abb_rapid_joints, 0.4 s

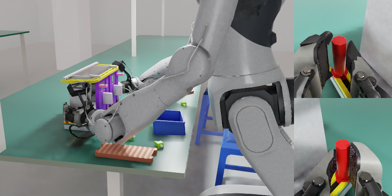R joints -60 -78 72 -34 -96 -31 -44, 539 -131 70, 76 65 0, 65 -76 0, 14. L joints 67 -84 -79 -40 96 -20 41, 532 154 71, 88 -48 -1, -48 -88 -1, 15. Camera -28 1159 452, 25 -92 -29, -97 -26 0
T_ROB_R: MoveAbsJ [-60.2,-78.0,72.0,-34.2,-96.1,-31.2,-43.9], vmax, fine, tool0;
T_ROB_R: g_MoveTo 14.5;
T_ROB_L: MoveAbsJ [67.5,-84.4,-78.6,-40.2,95.8,-19.7,41.0], vmax, fine, tool0;
T_ROB_L: g_MoveTo 15.1;

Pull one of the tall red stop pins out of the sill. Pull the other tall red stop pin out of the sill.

T_ROB_R: MoveAbsJ [-66.3,-76.1,75.2,-48.5,-92.3,-33.2,-34.3], vmax, fine, tool0;
T_ROB_R: g_MoveTo 0.0;
T_ROB_L: MoveAbsJ [73.1,-83.3,-80.3,-53.3,93.7,-21.2,33.0], vmax, fine, tool0;
T_ROB_L: g_MoveTo 0.0;
